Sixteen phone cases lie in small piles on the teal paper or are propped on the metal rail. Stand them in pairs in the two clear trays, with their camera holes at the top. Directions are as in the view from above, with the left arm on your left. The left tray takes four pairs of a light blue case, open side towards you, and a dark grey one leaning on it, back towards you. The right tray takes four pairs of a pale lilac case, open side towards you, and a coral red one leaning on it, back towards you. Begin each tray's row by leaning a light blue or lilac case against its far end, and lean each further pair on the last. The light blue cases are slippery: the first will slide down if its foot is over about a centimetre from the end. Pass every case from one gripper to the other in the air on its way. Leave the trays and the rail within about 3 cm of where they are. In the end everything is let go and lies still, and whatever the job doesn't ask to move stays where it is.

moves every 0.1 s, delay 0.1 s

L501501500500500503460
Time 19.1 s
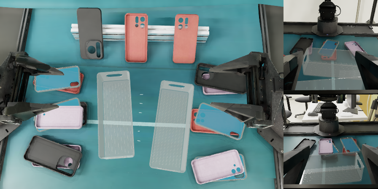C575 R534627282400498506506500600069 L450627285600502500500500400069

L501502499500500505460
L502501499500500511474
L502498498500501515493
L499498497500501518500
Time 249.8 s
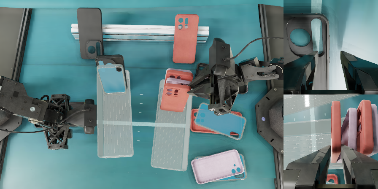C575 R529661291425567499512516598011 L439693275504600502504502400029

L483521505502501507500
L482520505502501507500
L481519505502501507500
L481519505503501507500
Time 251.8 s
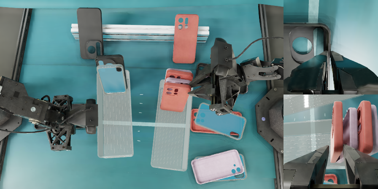C575 R530660291425566499512515598017 L442693274509600500505500400002

R518485500 L489503504502501505499
R517481495503498500500 L490491503502501504499
R515479491506496501500 L492480502502502504499
R505479482511492502500 L497473498501505501499
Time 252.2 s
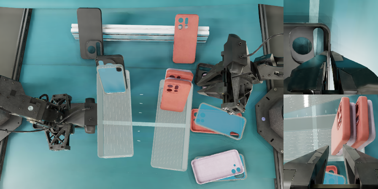C575 R536655290425566500512514598017 L442689274509600500505500400002

R495480474514489503500 L502472495500508499499
R491483478512491503500 L501483496500508500499
R488482478514490504517 L507487492500510498499
R485480477516490505517 L514487487500514495499
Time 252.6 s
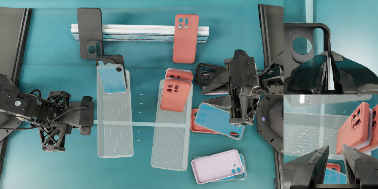C575 R537652283425566501501500600021 L445678272514599498498498400002

R487482479513491504510 L510492489500511496499
R486483477514490504500 L513492488499512495499
R485482477516490505500 L517489486499514493499
R488485479512491504500 L513493489499511495499
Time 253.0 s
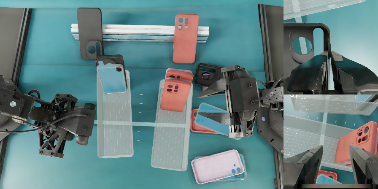C575 R533648277422563504492484598034 L451671267524597492482497402002

R487483477513490504500 L514493488499511495499
R485481476515490504500 L518489486499513493499
R487484478512491503500 L514494489500511496499
R487483476512491504500 L514495487499512496499
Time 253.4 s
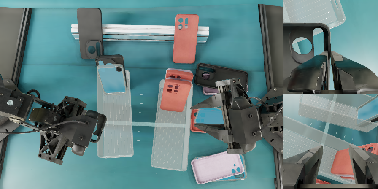C575 R530646270420560504480468592034 L457663262533593485468496405002

R485482475514491504500 L519493485499514494499
R488484478511492504500 L515498488499510496499
R489483476512491504500 L516496487499510496499
R486480475513491505500 L520494485499513494499
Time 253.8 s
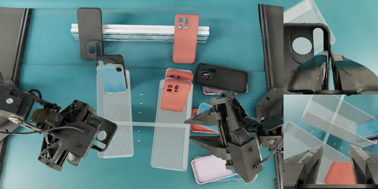C575 R526643263418558504471453583034 L463656257541588477455498411002

R489483478510492504500 L515499488499511496499
R488482476511491504500 L517498488499511496499
R486480474514490505500 L521495485499513495499
R489483477511492504500 L517499489499509497499
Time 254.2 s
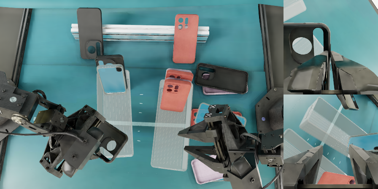C575 R523640257416555504464440572034 L469650251546583467441501420002

R490483478510492504500 L518498490498509496499
R489482478511492504500 L520498489498511495499
R490482480509493504500 L519500491499509496499
R493486485506495503500 L516502493499507498499
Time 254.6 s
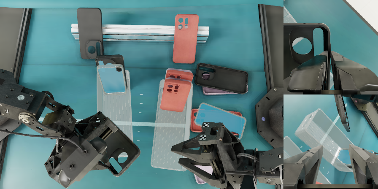C575 R519636251415552503459430558034 L475643246549576458430506429002

R495488490504497503500 L514504494499507498499
R496489493502498503500 L513505496499506499499
R497490494502498503500 L511508497500505501499
R497490495501498502500 L509510498500504501499
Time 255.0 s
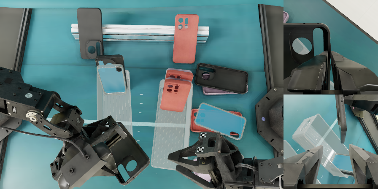C575 R518635249414551503458426553034 L480639243551572452425509435002

R498490495 L507511499
R499490496 L506512500501502502499
R499491497 L507512500501502502499
R499492497 L507511500500503502499
